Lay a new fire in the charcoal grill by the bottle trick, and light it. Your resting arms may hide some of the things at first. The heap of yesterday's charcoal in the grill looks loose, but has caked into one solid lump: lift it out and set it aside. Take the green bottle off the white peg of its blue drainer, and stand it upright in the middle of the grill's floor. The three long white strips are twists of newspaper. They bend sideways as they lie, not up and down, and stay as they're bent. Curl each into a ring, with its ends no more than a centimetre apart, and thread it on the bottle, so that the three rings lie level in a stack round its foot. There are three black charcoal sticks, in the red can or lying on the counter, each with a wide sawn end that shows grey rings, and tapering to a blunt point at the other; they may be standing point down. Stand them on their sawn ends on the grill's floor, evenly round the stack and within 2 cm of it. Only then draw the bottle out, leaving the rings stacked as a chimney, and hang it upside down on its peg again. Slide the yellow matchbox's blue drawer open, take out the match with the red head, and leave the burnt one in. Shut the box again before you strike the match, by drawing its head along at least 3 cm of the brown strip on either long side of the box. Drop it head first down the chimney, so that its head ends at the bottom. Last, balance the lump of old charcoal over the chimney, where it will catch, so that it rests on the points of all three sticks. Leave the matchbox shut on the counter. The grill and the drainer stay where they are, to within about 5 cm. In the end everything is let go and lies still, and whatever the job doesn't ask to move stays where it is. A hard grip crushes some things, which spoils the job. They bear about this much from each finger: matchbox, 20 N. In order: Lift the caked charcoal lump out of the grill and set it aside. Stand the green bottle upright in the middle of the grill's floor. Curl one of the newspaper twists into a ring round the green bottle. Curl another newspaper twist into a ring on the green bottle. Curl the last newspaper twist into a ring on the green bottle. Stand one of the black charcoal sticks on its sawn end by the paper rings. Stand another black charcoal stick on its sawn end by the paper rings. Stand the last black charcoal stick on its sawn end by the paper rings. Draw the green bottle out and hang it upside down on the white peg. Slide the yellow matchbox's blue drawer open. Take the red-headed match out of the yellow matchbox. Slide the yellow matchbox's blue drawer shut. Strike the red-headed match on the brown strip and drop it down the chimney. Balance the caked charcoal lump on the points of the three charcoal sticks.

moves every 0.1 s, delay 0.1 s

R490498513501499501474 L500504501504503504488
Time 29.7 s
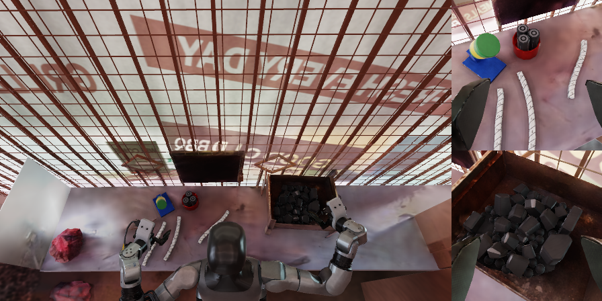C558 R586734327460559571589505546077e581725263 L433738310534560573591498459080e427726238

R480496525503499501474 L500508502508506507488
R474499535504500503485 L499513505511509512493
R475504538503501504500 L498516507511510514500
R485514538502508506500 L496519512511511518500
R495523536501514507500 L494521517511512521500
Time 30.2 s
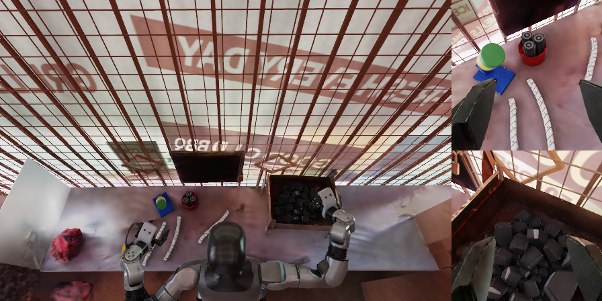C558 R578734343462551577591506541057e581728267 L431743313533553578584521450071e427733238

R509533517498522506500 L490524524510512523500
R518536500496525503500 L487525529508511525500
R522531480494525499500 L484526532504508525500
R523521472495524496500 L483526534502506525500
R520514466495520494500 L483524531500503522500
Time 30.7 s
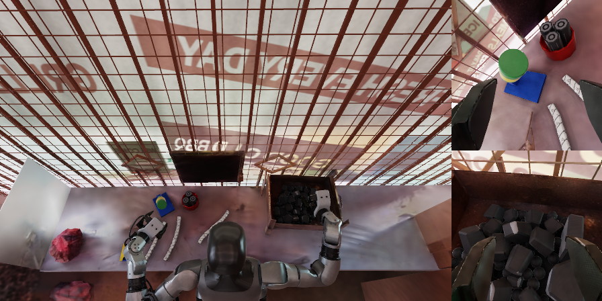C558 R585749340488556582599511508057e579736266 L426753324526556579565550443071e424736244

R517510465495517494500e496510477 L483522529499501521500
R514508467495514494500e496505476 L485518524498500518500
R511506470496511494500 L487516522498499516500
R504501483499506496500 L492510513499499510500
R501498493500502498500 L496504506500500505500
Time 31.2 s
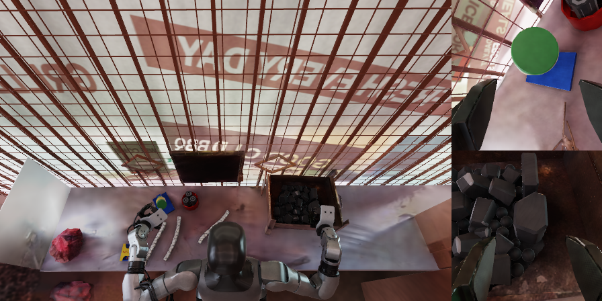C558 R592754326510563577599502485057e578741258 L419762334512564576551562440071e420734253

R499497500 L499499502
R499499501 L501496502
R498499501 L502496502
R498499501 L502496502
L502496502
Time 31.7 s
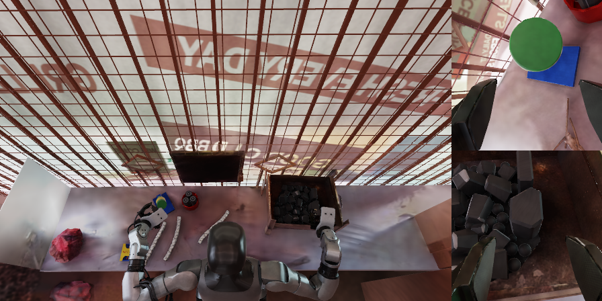C558 R592754326510562577599502485057e577741257 L418762334511564576551562440071e419733254

L502496502
L501497502
L500498501
hold
hold
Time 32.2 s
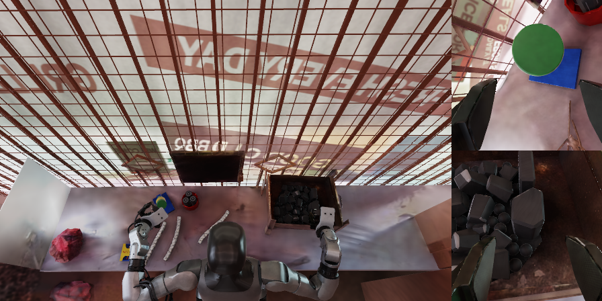C558 R591754327510562578599502486057e577741258 L419761335511563577550563441071e419733254

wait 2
R502505506
R502510512
R504514517
R506515517
R506511510e502496501
R506510509e502496501
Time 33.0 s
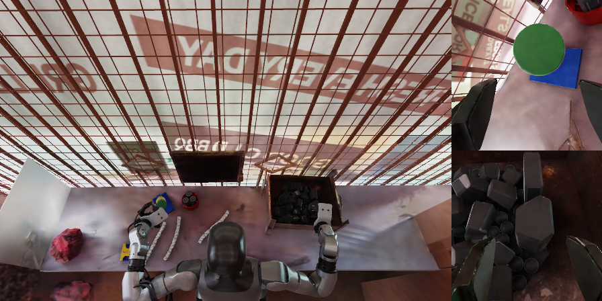C558 R592758332509563577599502486057e578742260 L419761335511563577550563441071e419733254

R504508510
R502509512
R503506507
R504506505
R505505505
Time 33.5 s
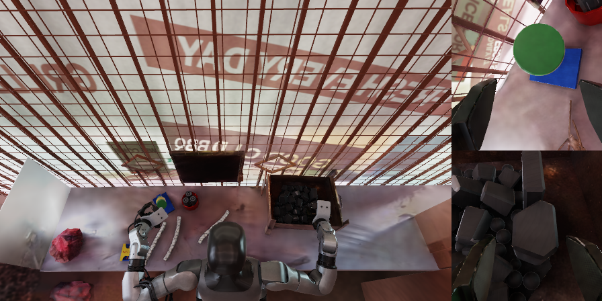C558 R592761336509563577599503486057e578741262 L419761335511563576550563441071e419733254

R505505506
R505506506
R504505507
R504504505
R503502503500501499460
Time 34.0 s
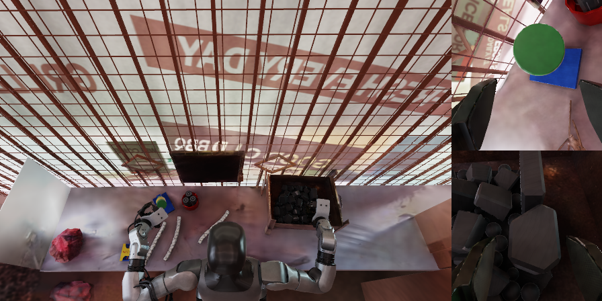C558 R593764338509563577599503486050e578742264 L419761335511563576550563441071e419733254

R503500501500501499460
R502499501501501499460
R502499501501500499462
R502499501501500499462
R502499500501501499462
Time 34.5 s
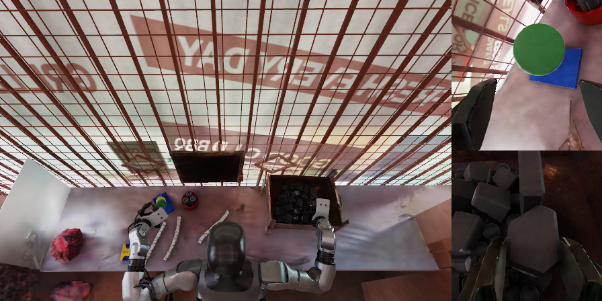C558 R593764339509563577599503486038e578742264 L419761335511563576550563441071e419733254

R502499500
hold
hold
hold
R501494501 L502506508
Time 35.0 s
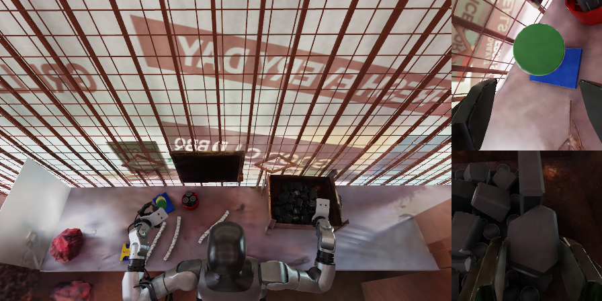C558 R593764339510562578599503486038e578741264 L419761335511563576550563441071e419733255

R501488501 L503512515
R500476501 L504518520
R497466502 L504521519
R494459504502497502490 L504523518
R495458503502498502490 L505522518499499498500
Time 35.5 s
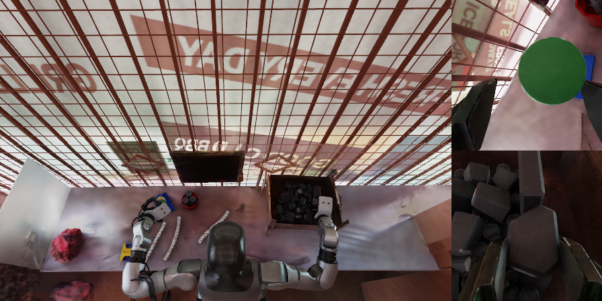C558 R595753339513563577599499484038e579736266 L420767345510562578548565441071e418732262

R498458502502499503490 L503516511499499498460
R500458502503500503490e504470504 L502513502498498497460
R509460503508504502490e503475499 L502506498499499497460
R515462504512507502490 L501502500500499498460
R517465505514508501490 L500502500500499499460
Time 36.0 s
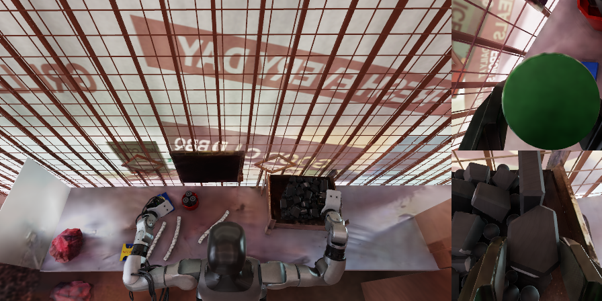C558 R600738338519558579597500476038e581727269 L421770346510563577549564441043e417732265

R520463504514509500490 L500502500499499499460
R522463501514510499490 L501502500
R522465500513510499490 L500502499
R525465497513511498490e500491497 L500502499
R528466495513512498490e500490496
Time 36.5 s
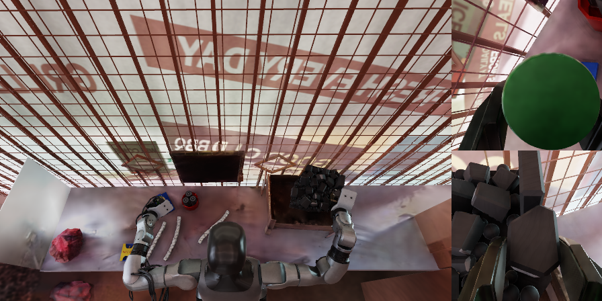C558 R611727337535546582591503459038e581725268 L421770347510563577549564441043e417732266

R525468495512511498490 L500502499
R522470494512510500490 L500502499
R525470490512512499490 L500502499
R524473490510511498490
R527475487509513498490
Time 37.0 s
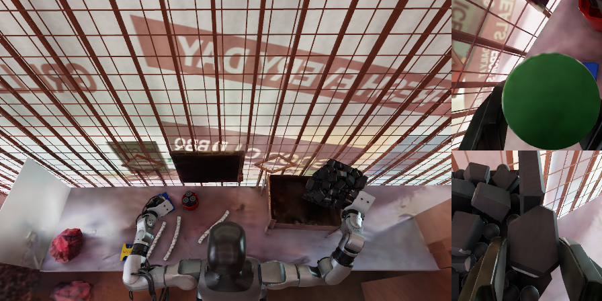C558 R623718332551536578582508443038e581723268 L421770347510563577549564441043e417732266

R529479484509514498490
R526480484508513498490
R526483482507513498490
R527488480506514499490
R526488481506513499490
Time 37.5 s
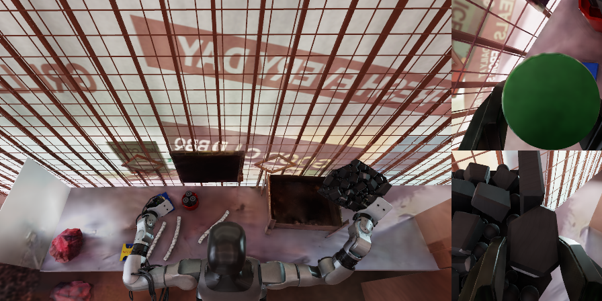C558 R636715323568531566566513426038e581723268 L421770347510563577549564441043e417732266

R525492480505513499490
R525496477503514499490
R523496479503513498490
R522502478502513499490
R522507476501514500490
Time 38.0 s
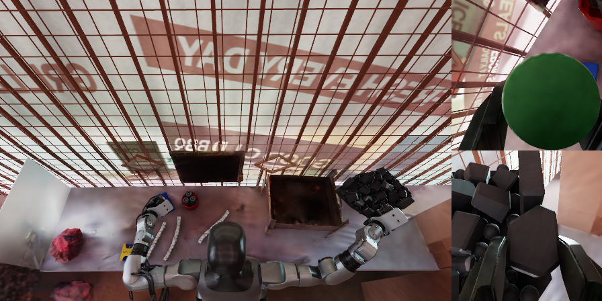C558 R646717314579530552550516415038e581723267 L421770347510563577549564441043e417732266

R521506476500514500490
R519510477499513500490
R517513477499513500490
R516516477498513500490
R514519477498512501490
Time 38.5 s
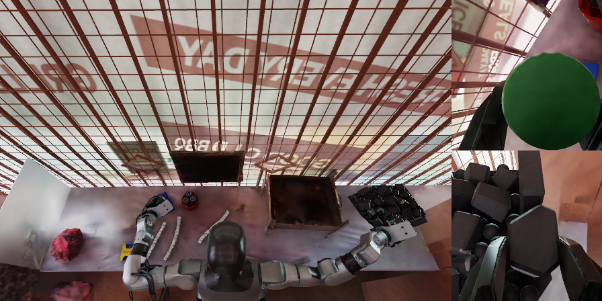C558 R655726302588536532528515405038e581726267 L421770347510563577549564441043e417732266

R512520479497511501490
R511522480497511501490
R508512488498507500490
R505514490498506500490
R504517490498506500490
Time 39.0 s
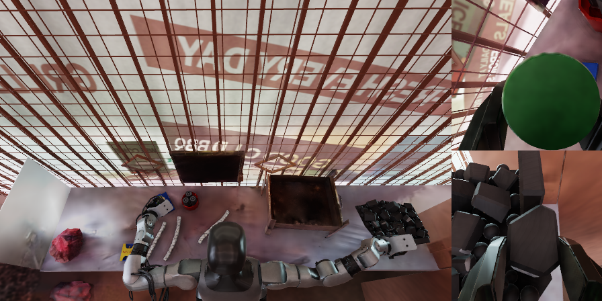C558 R659740291589544514509512401038e581730266 L421770347510563577549564441043e417732266

R504525487496507502490
R503512494497504500490
R501513494498504500490
R500519495498504501490
R499526493497505502490
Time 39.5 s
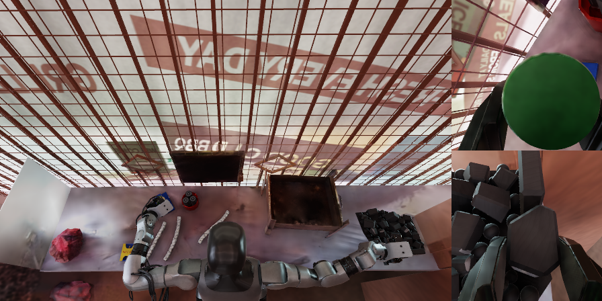C558 R659754285586552503498508400038e580735267 L421770347510563577549564441043e417732266

R501512497498503499490
R498516497497503500490
R496519499498503501490
R494526499497503502490
R498514501
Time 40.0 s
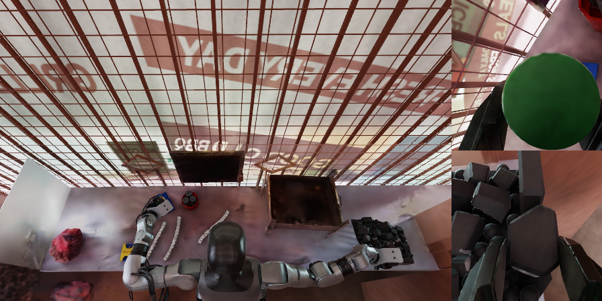C558 R656767282581558495490505401038e578740267 L421770347510563577549564441043e417732266

R497514502498501500490
R494518503499502501490
R490526503498502503490
R494517503498501502490
R501509504
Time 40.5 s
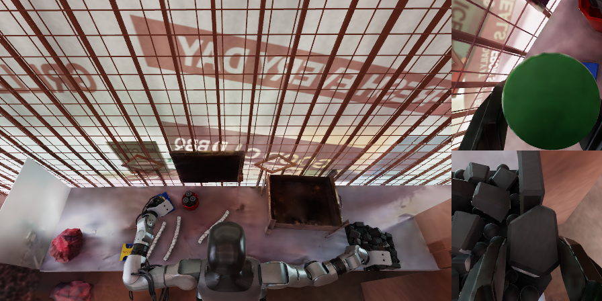C558 R651780281576564489484501401038e576745268 L421770347510563577549564441043e417732266

R503508504500499497490
R504508504499498497490
R503507505499498497490
R505503505499498496490
R506498504500498496490
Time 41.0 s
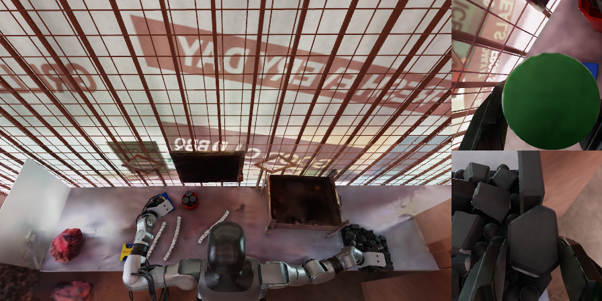C558 R650787281575565487483501401038e575747270 L421770347510563577550564441043e417732266

R506497505500498496490
R506497505499497496490
R505498504499497497490
R505500503498497497490
R504499503498498498490
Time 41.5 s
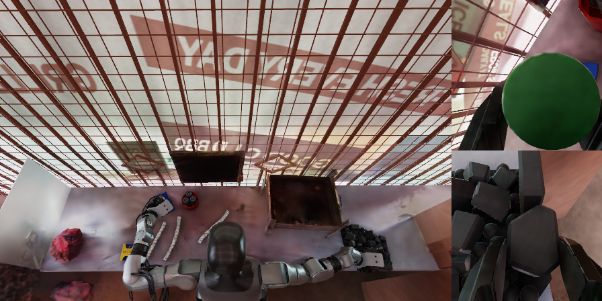C558 R651790281576564488483502402038e575747271 L421770347510563577550564441043e417732266

R503498503498498498490
R503497503499497498490
R502496503499497498490
R502496503499497498490
R502497503499497499490
